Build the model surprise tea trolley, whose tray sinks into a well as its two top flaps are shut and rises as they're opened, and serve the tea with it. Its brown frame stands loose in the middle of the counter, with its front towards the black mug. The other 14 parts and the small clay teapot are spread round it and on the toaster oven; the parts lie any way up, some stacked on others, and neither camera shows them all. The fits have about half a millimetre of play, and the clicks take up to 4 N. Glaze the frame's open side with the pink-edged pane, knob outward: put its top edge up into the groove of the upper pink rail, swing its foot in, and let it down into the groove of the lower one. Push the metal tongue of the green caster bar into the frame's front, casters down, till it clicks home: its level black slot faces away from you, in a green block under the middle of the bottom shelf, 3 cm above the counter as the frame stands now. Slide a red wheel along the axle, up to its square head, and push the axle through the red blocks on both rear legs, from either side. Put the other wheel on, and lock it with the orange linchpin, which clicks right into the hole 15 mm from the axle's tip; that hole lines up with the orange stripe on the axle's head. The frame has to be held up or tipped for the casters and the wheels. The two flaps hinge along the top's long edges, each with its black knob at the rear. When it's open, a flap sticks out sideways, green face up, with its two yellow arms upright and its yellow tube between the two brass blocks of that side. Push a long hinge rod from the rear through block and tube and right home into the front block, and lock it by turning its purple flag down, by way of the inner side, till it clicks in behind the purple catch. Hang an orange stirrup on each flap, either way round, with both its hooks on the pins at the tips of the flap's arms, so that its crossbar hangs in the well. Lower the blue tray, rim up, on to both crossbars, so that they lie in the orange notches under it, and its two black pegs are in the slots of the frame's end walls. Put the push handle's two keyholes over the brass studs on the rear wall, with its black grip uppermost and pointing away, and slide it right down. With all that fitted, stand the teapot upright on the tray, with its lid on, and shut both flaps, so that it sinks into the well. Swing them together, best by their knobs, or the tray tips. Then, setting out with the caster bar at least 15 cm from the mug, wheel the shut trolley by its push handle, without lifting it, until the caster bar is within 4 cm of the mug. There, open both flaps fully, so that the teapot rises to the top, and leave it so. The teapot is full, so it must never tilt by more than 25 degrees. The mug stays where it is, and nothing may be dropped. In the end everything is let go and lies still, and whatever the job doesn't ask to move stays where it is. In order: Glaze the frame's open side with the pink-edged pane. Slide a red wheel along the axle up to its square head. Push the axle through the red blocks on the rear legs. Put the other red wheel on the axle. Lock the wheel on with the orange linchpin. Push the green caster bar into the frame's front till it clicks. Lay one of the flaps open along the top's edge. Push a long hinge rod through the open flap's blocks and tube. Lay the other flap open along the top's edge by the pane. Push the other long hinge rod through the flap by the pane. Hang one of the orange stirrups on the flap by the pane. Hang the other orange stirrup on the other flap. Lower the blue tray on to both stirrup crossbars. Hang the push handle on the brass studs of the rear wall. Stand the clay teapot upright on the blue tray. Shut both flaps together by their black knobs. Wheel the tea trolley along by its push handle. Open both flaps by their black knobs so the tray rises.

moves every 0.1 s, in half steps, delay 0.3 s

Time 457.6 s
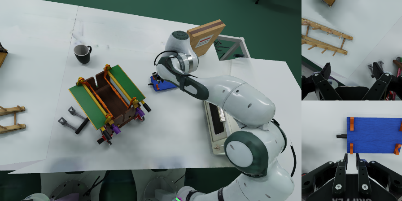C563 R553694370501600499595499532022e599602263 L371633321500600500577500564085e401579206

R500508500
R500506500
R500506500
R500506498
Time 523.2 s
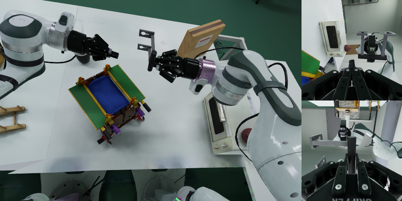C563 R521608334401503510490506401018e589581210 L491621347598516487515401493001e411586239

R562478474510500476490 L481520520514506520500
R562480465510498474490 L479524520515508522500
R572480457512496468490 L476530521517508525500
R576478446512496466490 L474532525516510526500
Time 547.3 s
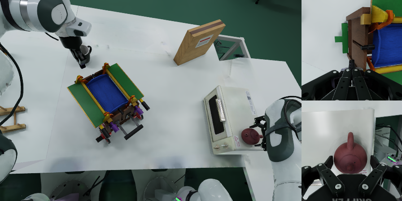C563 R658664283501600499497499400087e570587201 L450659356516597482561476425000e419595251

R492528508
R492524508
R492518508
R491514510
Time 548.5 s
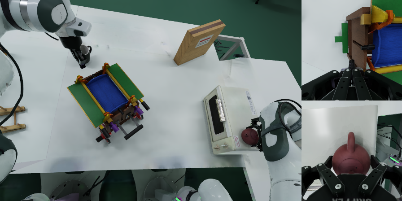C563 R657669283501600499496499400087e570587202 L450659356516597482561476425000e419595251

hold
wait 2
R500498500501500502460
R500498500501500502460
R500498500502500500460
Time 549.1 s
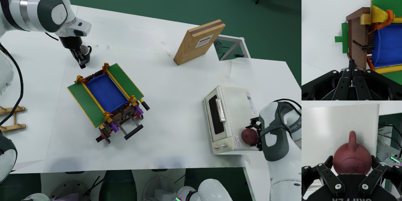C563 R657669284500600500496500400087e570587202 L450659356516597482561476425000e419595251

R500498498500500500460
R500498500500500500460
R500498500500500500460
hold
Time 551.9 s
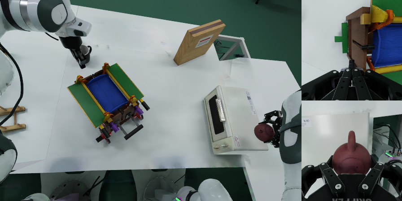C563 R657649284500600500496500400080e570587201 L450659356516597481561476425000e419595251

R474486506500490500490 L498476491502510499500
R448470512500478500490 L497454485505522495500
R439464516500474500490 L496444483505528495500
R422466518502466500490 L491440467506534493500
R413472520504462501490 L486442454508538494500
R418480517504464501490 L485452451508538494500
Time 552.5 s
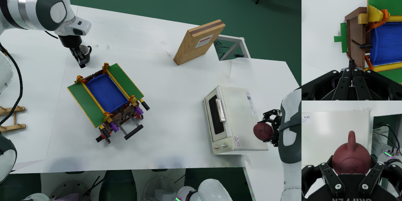C563 R653647285500600498501498400080e570587200 L451655355516597481557476421000e418594250

R411486520506464501490 L479458440508540494500
R407488521505462503490 L478466427508542494500
R413490520505464503490 L478476429505538495500
R409492521505464503490 L476480420505538495500
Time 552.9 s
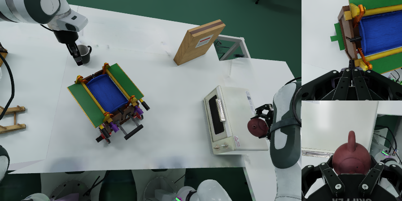C563 R642643288501600497516497401080e567589196 L450646350516597482543477413000e417591246

R406492523505462503490 L475484414508540494500
R413492520505464503490 L476490420508538494500
R411492520503462503490 L475492416508540494500
R407492521503462505490 L473496413510542494500
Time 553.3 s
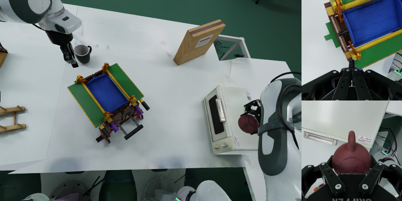C563 R629641291502600498531497405080e565590193 L448641342515597482527478406000e415587238

R415492521503464505490 L475500422510538494500
R411494522505464505490 L476502420510538494500
R408494523505462505490 L474504418512540495500
R415494519505464505490e514500477 L476506427512538495500
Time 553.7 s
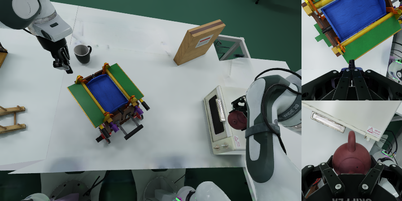C563 R618641294503600497544496410080e565591190 L445639333515597481512479403000e412583230

R411494520503464505490e515498479 L477508425514538493500
R409494521503462507490 L475510422514540493500
R414496523503464507490 L478512429514536495500
R412496524503462507490 L476514427514538495500
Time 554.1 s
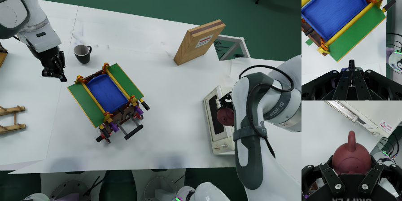C563 R605640297503600498558496419080e566591187 L443637321515597480492481402000e409580218

R409496528501462506490 L477514425514540493500
R416496525500464508490 L479516431514538495500
R411496528500462508490 L478518429516538494500
R407496527500462508490 L479520425516540494500
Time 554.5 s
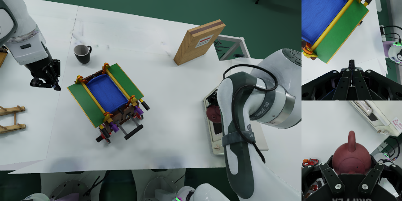C563 R592639300504600498570496429080e567591186 L440636310515597479475483404000e406579208

R413496527500464508490 L481520432515538495500
R409496528500464508490 L480522427515540495500
R407496529500462508490 L480524427515540495500
R415498527500464508490 L481524434514538495500
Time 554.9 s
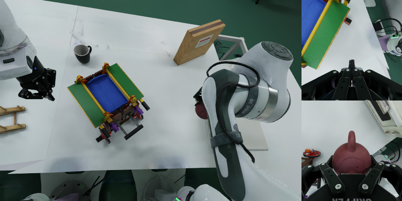C563 R580639303504600498580495441080e569590187 L437636300515597480459487410000e403579198

R411498530500462508490 L481528432514538493500
R406498531502460509490 L480532429514540493500
R413498531502464509490 L480532436514538493500
R410498534502464509490 L480540438514540493500
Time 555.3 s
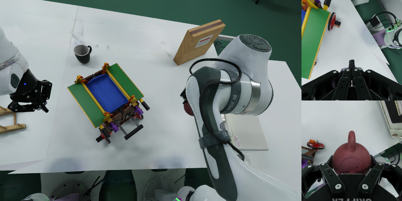C563 R568639305505600497588495454080e571588189 L435637290514597480445491417000e399581188

R407498536502462509490 L481548440516542494500
R416498535503464507490 L483550449514538493500
R411498536501462506490e539480552 L487542466514528495500
R411498538501460504490e543480562 L492530484511518496500
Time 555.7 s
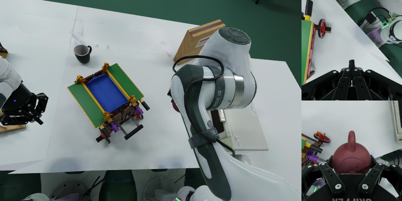C563 R555639308504600497595496468080e573587194 L433641280514597480431495428000e395583179

R417498536501464504490 L495522495511512498500
R413500537501462506490 L497518503509508498500
R409500538501462506490 L499516506508508500500
R416502535501464506490 L498514508508506500500
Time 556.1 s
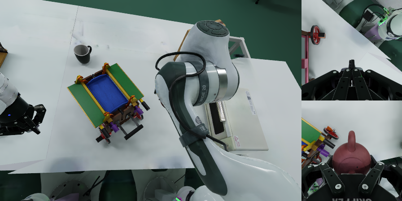C563 R544639311504600497598496481080e576585199 L431644276514597481425498434000e393586174

R409502536501462506490 L497512503506506499500
R405502537501462506490 L498506501
R411502536501466506490
R403502537498468508490
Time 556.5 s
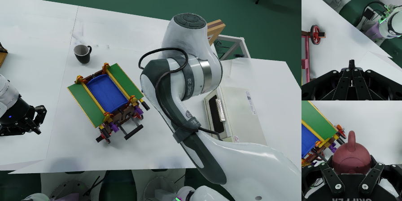C563 R532640314504600498600496499080e581583210 L431645276513598483423499436000e392586173

R399504536498468510490
R400506530495470511490
R393512526491468512490
R390516523489466510490
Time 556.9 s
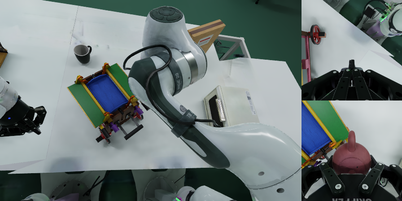C563 R522639318507600500599493514080e587583221 L431646276514598484422501437000e391587172

R397516517490468506490
R393520516491468504490
R393520518491466502490
R400518515493468503490
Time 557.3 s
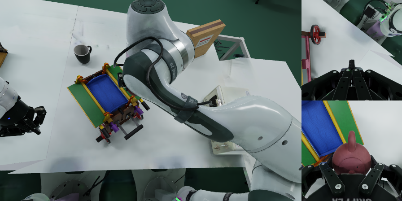C563 R510639323504600501595496530080e592588240 L431646276514598484422501437000e391587172

R396522514493464503490
R393526516495460503490
R402524514496462501490
R414546508496466501490
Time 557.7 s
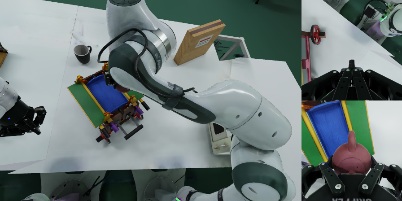C563 R496641327503600499590498543080e585597254 L431646276514598484422501437000e391587172

R427560503496470501490
R442562501498474500490
R459560499500480500490
R466552498502484500490
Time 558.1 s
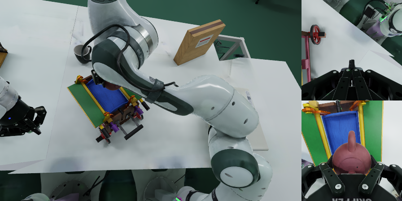C563 R487645329502600498585499553080e577604261 L431646276513598484422500437000e391587172

R470546495504486501490
R475542492506486499490
R480538489506486499490
R482536490506488499490
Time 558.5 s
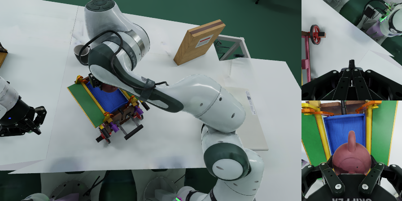C563 R483653331502600495582501557080e575609264 L431646276513598484422500437000e391587172

R484534488506488499490
R485534486504488499490
R485532484505488497490
R485526484505488497490
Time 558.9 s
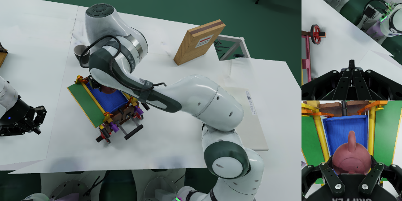C563 R482657331501600495582502557080e576609264 L431646276513598484422501437000e391587172

R483520486506490499490
R482516488506490499490
R484514488506490499490
R487512487504490499490
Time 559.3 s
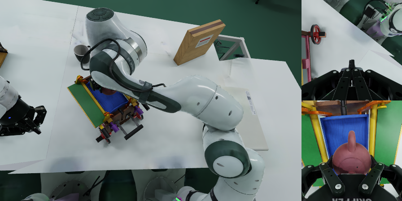C563 R483659331502600495582501558080e576609265 L431646276513598484422500437000e391587172

R485512486504490499490
R489510487505490497490
R494504490505494497490
R497500493
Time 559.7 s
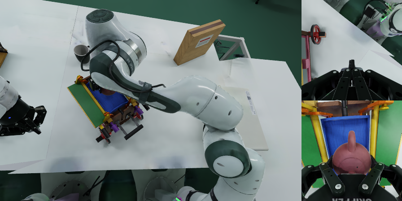C563 R481661331501600496581502559080e576609264 L431646276513598484422500437000e391587172

R501496496
R502496499
hold
hold
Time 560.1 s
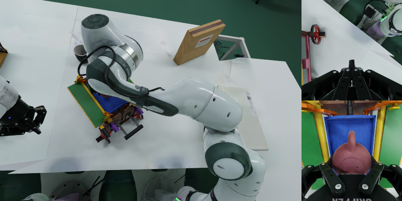C563 R481662329503600498579499561080e576608263 L431646276513598484422500437000e391587172

R497502497
R496502499
R496502499
hold
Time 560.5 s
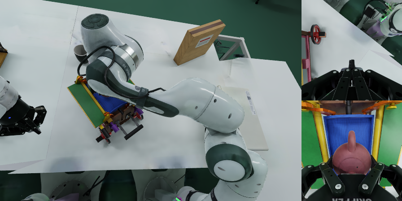C563 R481661330503600498579498561080e576607263 L431646276513598484422500437000e391587172

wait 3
R496510501
R496518501
R496518501
R498522500
R500522500
R500520500
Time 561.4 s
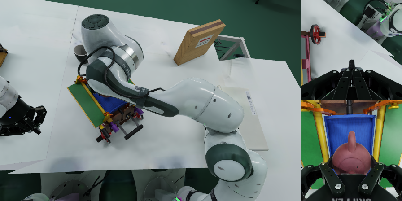C563 R481662329503600498579499561080e576607263 L431646276513598484422500437000e391587172

R502520500
R502520500
R504516501
R504512501
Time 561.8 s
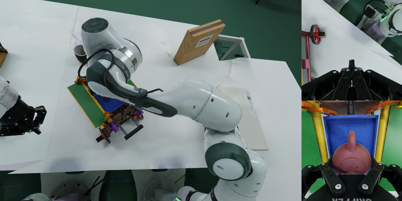C563 R480665329503600498579499562080e576608263 L431646276513598484423500437000e391587172

R504508501
R502504499
hold
hold
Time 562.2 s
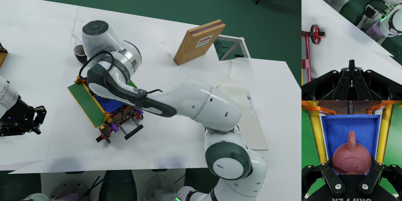C563 R480667330503600498579499562080e577608264 L431646276513598484423500437000e391587172

hold
hold
hold
hold
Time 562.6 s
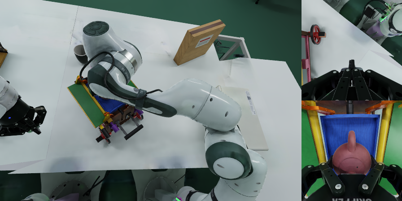C563 R480668330503600498579499562080e577608264 L431646276513598484423500437000e391587172

hold
hold
hold
hold
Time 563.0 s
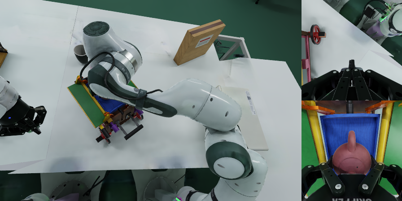C563 R480667329503600497579500561080e577608264 L431646276513598484423500437000e391587172

hold
R501500502500498500514 L500500500500500500532
R501500502500498500507 L500500500500500500532
R501500502500498500507 L500500500500500500530
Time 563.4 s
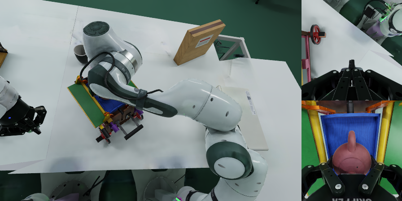C563 R480667329502600497579500561080e577608264 L431646276513598484423500437000e391587172

R501500502500498500505 L500500500500500500517
hold
hold
hold
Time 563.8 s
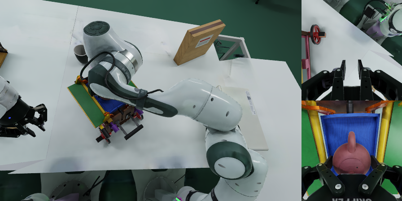C563 R480667329502600497579500561087e577608264 L431646276513598484423500437030e391587172

hold
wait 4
R500472502 L530504505502500499500
R500442502 L559508510503500497500
R498414501 L587512514506500493500
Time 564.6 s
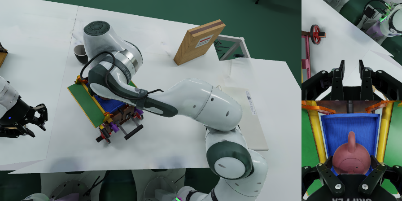C563 R480667329502600497579500562087e577608264 L431646276513598484423500437032e391586172

R503400495 L604518523506498491500
R509398490 L607522525506498491500
R515402487 L607524525506498491500
R534418477 L607524525507498489500
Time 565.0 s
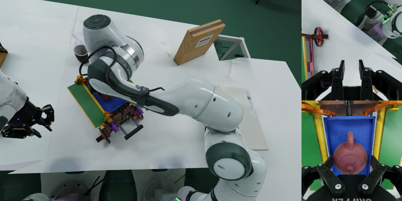C563 R481661330502600498579500562087e576607263 L438646276514598485422501437032e392586173

R551430467 L607522525507498489500
R566440456 L607520525507498489500
R582448450 L607518525505498489500
R591456446 L607518527505500489500
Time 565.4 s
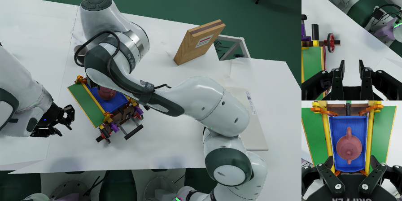C563 R483647329502600499579499562087e575605260 L453648279516598488423505437032e394584177

R593462444 L609516528505500489500
R592468444 L595532525504498491500
R591472446 L583546522504498493500
R590476449 L572558517504498493500
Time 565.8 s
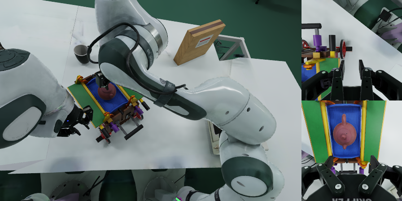C563 R495638323501600497578501562087e584597253 L469651281520597491423510438032e397582182

R592480452502504499500 L548546514501498494500
R593482454506506499500 L529532509501498494500
R590486460508506500500 L515516508501496494500
R591490464514514510500 L509508506503496495500
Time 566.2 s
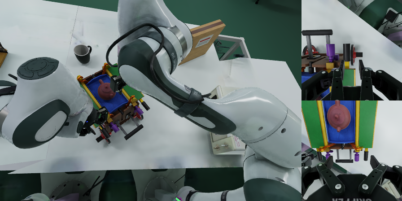C563 R507632316500600495578503563087e590588239 L480657283521597492422512438032e400581187

R587492469523520518500 L507506504503496495500
R587482469530526528500 L507506504503498495500
R583474464533526533500 L506506501
R580482459532526538500 L502504499
